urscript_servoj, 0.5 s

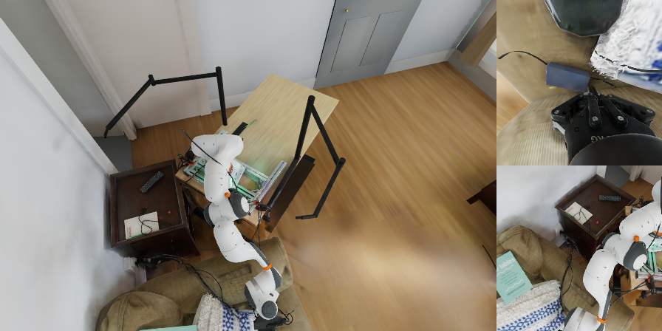R joints 36 90 31 -51 -41 119 -155, 399 531 36, -12 -19 -97, 68 -73 6, 0. Camera 583 586 1640, -46 -31 -83, -57 83 0
servoj([0.6356, 1.5795, 0.5370, -0.8837, -0.7176, 2.0851, -2.7108])
rq_move(254)

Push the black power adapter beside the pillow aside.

servoj([0.6222, 1.5627, 0.5612, -0.9303, -0.7043, 2.1096, -2.7082])
rq_move(255)
